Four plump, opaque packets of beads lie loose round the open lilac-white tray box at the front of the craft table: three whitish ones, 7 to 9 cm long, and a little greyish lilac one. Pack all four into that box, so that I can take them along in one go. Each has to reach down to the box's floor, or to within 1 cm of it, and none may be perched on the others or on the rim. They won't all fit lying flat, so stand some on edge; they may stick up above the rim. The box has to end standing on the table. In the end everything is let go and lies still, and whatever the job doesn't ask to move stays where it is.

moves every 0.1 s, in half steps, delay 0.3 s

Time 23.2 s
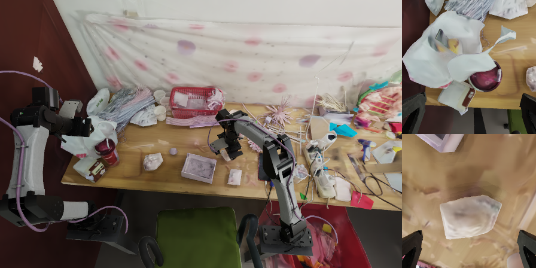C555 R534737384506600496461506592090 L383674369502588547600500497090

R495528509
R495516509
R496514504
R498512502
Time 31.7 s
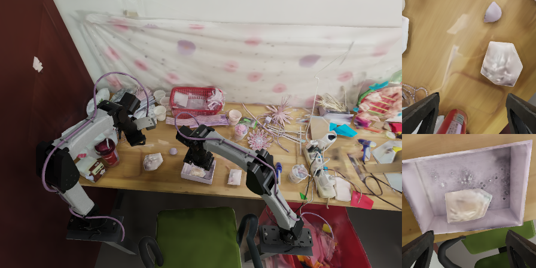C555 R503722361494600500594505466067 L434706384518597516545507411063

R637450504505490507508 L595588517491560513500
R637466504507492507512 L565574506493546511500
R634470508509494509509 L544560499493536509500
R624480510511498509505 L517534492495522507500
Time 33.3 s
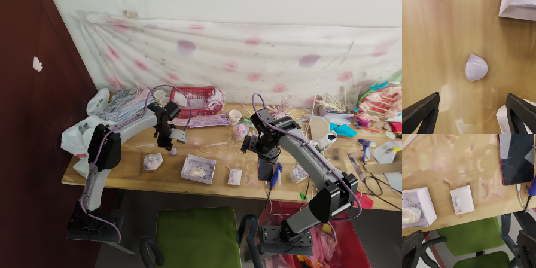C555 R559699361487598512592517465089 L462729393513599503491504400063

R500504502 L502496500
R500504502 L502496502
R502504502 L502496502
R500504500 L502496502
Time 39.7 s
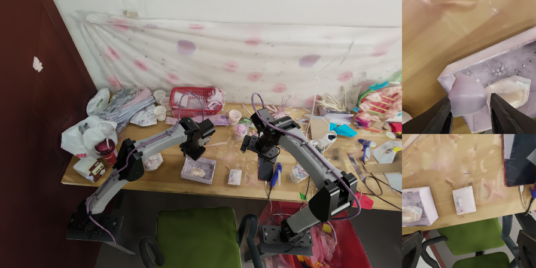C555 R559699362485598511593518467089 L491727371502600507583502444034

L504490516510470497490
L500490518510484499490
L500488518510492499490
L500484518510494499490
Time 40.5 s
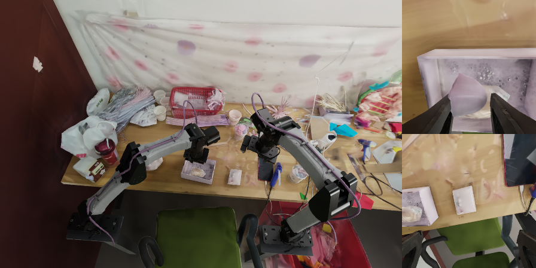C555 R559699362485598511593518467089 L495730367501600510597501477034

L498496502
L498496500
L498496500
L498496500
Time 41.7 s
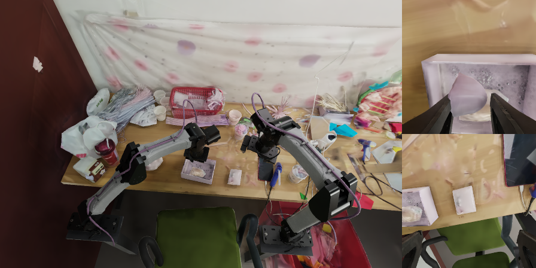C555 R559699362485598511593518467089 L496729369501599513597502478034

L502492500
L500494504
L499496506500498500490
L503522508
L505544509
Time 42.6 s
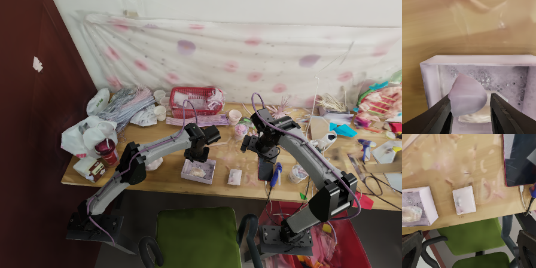C555 R559699362485598511593518467089 L496730369502599513597501477034

L505558511
L508540515
L508526515
L503526512
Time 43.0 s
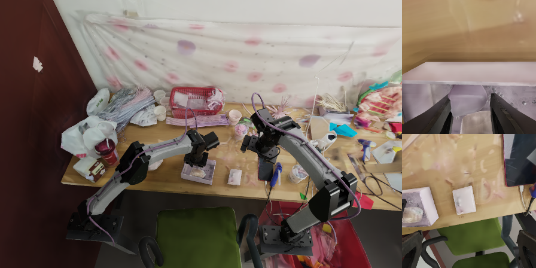C555 R559699362485598511593518467089 L495741369500599512597503477034

L501528510
L499528510
L499528510
L497528508
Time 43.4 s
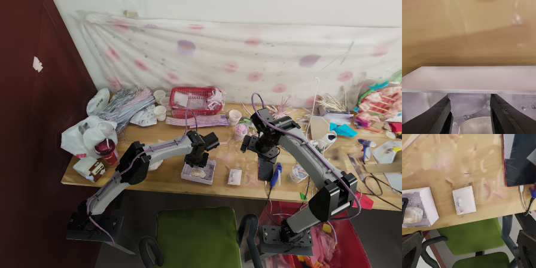C555 R559699362485598511593518467089 L496742369501599513597502477034

L494524503
L496516500
L500504500
hold
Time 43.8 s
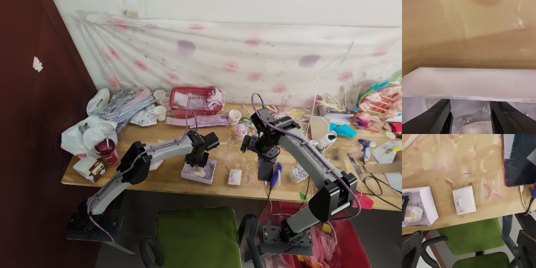C555 R559699362485598511593518467089 L496744370501599512597502478034

hold
R490524501484494500500 L502498500500500500514
R482546502470488500500 L502498498500500500510
R461586511444480503492 L500498498500500500509
R446606516428474508492 L498500496
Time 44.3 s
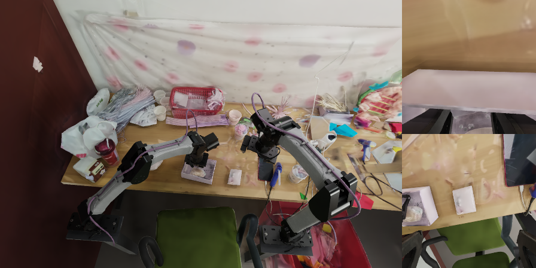C555 R559699362486598511593517466089 L496745370500599512598503478034

R443610515425474515491 L491492493496500504500
R448606502426474519495 L487480489497500506500
R464572486442480519500 L484456486495500507500
R474544483454486518500 L480440482495500509500
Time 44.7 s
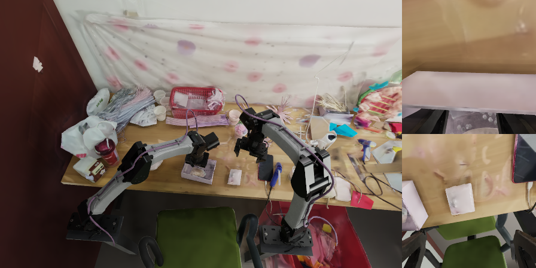C555 R554716366489598482595505470081 L496744371501599513598502478044

R485510478472492515500 L484426482497500506500
R490490483483496512500 L486420484
R494482483489498509500 L480396486500504498500
R494482487491498507500 L477378489503508492500
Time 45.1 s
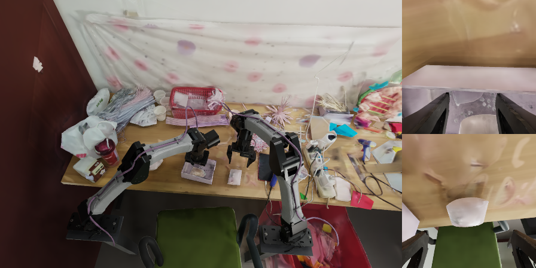C555 R549733367488588454597502477077 L496739371500599512598502478044

R495484489493500507500 L432376486501508494500
R495484491493500507500 L400362490501506492500
R497488492495500505500 L369370497503502490515
R499492494 L364388506508500485515
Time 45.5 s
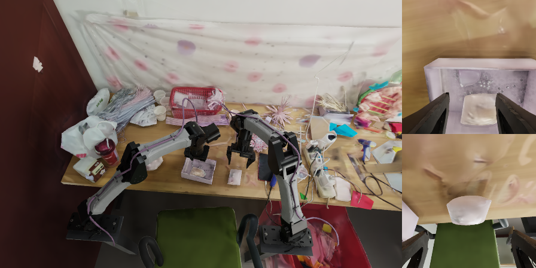C555 R548734366487586451598503479077 L495727370503599513597501476044

R500496496 L355424501507496487524
L357446499507496489516
L365462496507494491524
L373468497507494491516
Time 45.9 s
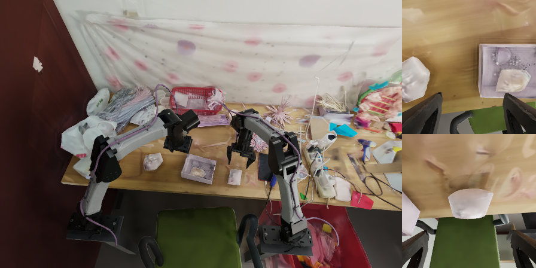C555 R548732365485585449598505479077 L473709370505599514598498478062

L403476493505494493508
L427482493505496493500
L465488492504502496500
L485492490504504496500
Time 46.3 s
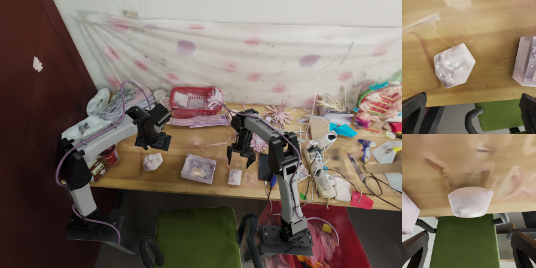C555 R547732365485584449598505479077 L449705370505599515599497485089

L499490492504504496500
L499490490
L499488490
L499488490
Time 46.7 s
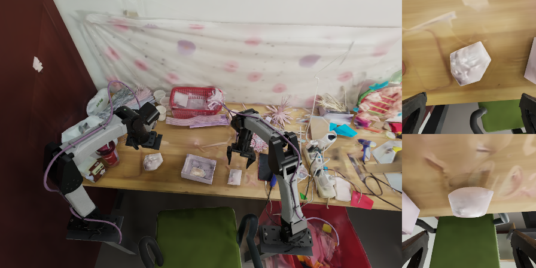C555 R547732365485584449598505479077 L443704370505599516599497486089

L499488492
L502492496
hold
hold
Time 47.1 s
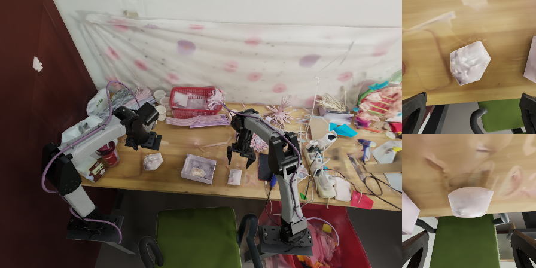C555 R547732365485584449598505479077 L442703370507598517599496486089

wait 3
R498524496
R495548493
R494568485498500500500
R492576485498502500500
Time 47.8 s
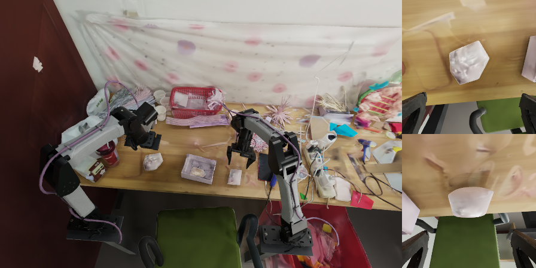C555 R547732365484584449598505479077 L442703369508598517599495485089

R490570487
R488564485498502500500
R487550489
R487540491
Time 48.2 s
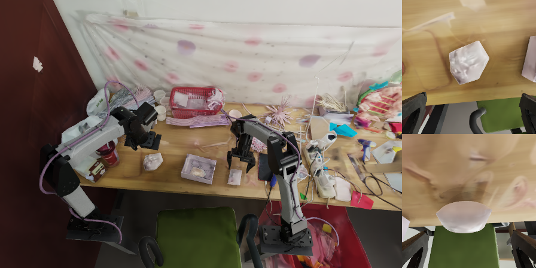C555 R549740362485584447598504478077 L442703369508598517599495485089

R489530493
R493524491494502499500
R493518491494502499500
R493516489494502499500
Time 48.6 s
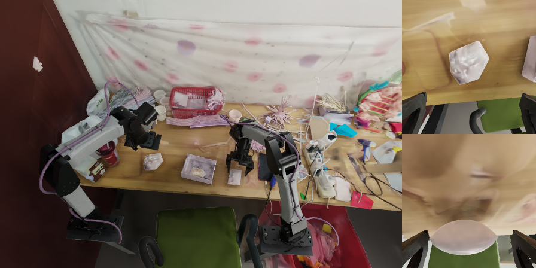C555 R548745361485584448598504478077 L442703369508598517599495485089

R493514489494502499492
R493512489494502499492
R495512491494500499489
R497508492496500500492
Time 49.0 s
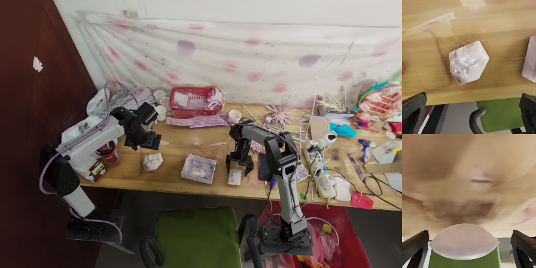C555 R548746361485584448597504478076 L442703369508598517599495485089

R500502496498500500476
R500496500500500500480
R500496500500500500460
R500494500500500500460
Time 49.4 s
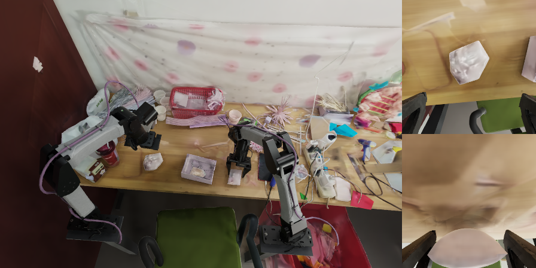C555 R547748360485583446597503478059 L442703369508598517599495485089

R500492500500500500460
R500492500500500500460
R500474500500500500460
R500458500
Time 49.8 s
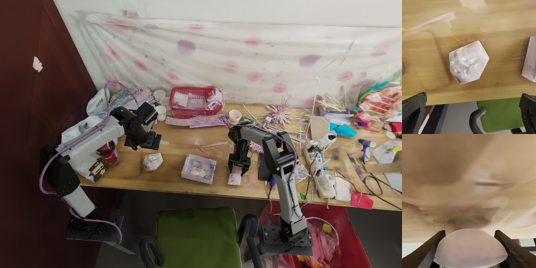C555 R547748360485583446597503477045 L442703369508598517599495485089

R491416507518490516490
R481376512536482532490
R454346521558464548490
R431338528575450560490
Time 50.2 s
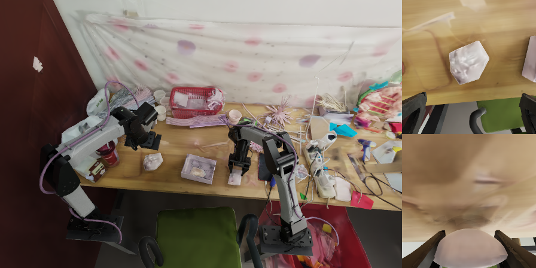C555 R547747360485583446597503477045 L442703369508598517599495485089

R401366532580436561490
R385394534579430559490
R370420541583428557490
R360428547588428560490
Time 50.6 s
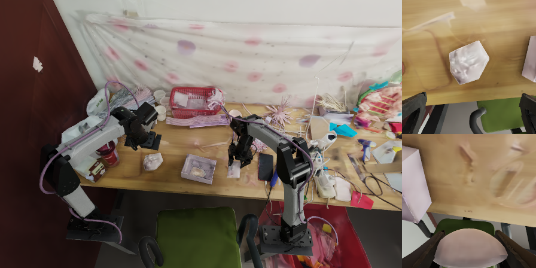C555 R540727363474591466596526496045 L442703369507598517599495485089

R351428550594428561490
R343422555598428567490
R340426557603430568490
R339430553605432568490
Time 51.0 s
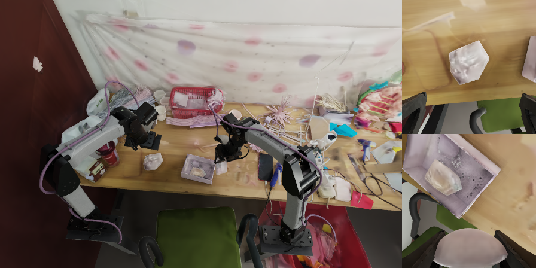C555 R521719365460590485582543539045 L442703369507598517599495485089

R354444545600440563490
R367452538594444559490
R403476528572456544490
R434496520552466528490
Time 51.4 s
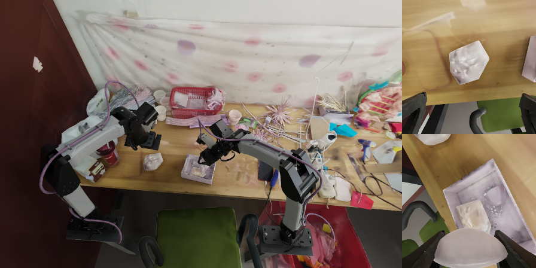C555 R500718367441581499551538577045 L442703369507598517599495485089

R458488519537478520490
R470472520528486517490
R474460519522492518490
R478464517518494516490
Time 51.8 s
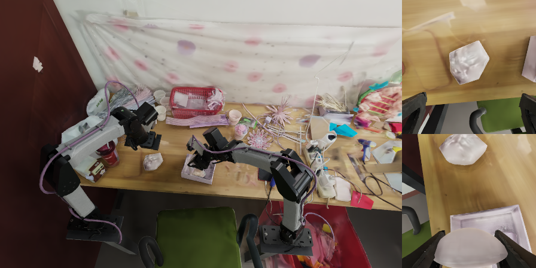C555 R488721366430571504529523593045 L442703369507598517599495485089

R480466514516494514490
R480468514516494514490
R481470512514496513490
R485474512511498511490
